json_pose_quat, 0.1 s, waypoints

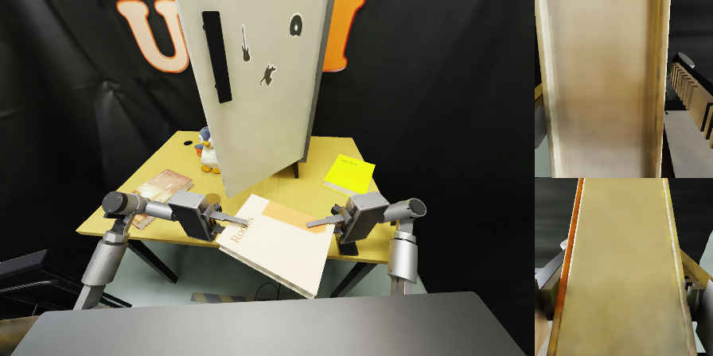R 376 -117 180, -17 99 -2, 0 -2 -100, 41. L 385 55 182, -27 -96 -1, -1 -1 100, 55. Base. Head -2 42. Camera 142 -3 578, 74 -2 -67, -4 -100 -1
{"right": {"position": [0.376, -0.117, 0.180], "rotation": [0.698, -0.711, -0.060, 0.060], "gripper": 0.041}, "left": {"position": [0.385, 0.055, 0.182], "rotation": [0.696, 0.705, -0.099, -0.096], "gripper": 0.055}, "base": [0.000, 0.000, 0.000], "head": [-0.033, 0.731]}

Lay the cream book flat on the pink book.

{"right": {"gripper": 0.000}, "left": {"position": [0.386, 0.055, 0.181], "rotation": [0.697, 0.705, -0.096, -0.093], "gripper": 0.000}, "head": [-0.034, 0.727]}
